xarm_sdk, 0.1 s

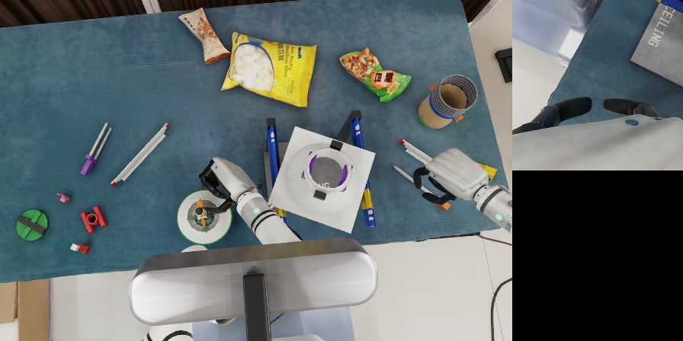R 330 -387 170, -18 38 -91, 90 44 0, 12, tips 3 103 113, -13 117 145, -18 69 92, -34 75 80, -50 77 69. L 375 82 149, -21 59 -78, 97 5 -22, 55, tips 0 90 128, 16 138 147, 20 69 88, 37 74 78, 53 78 69. Camera 199 -6 1119, 22 -3 -97, -11 -99 0
right.set_servo_cartesian([329.8, -386.9, 169.9, 179.8, -25.0, 116.1])
right.set_gripper_position(99)
right.move_thumb(2.5, 103.1, 112.8)
right.move_index(-12.5, 116.9, 144.7)
right.move_middle(-17.9, 69.4, 92.4)
right.move_ring(-34.4, 74.8, 80.5)
right.move_little(-50.5, 76.9, 68.9)
left.set_servo_cartesian([375.1, 82.4, 149.0, -164.0, -36.0, 83.2])
left.set_gripper_position(447)
left.move_thumb(0.3, 89.8, 127.6)
left.move_index(16.3, 137.5, 147.4)
left.move_middle(20.5, 68.8, 87.6)
left.move_ring(37.1, 73.9, 77.9)
left.move_little(53.2, 77.6, 69.1)

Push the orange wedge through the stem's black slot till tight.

right.set_servo_cartesian([329.7, -386.8, 170.1, 179.7, -25.0, 116.2])
right.set_gripper_position(138)
right.move_thumb(2.6, 103.2, 112.6)
right.move_index(-12.5, 116.3, 144.5)
left.set_servo_cartesian([367.1, 84.7, 143.8, -163.1, -37.5, 83.7])
left.set_gripper_position(501)
left.move_thumb(0.2, 90.5, 126.9)
left.move_index(16.3, 137.4, 147.3)
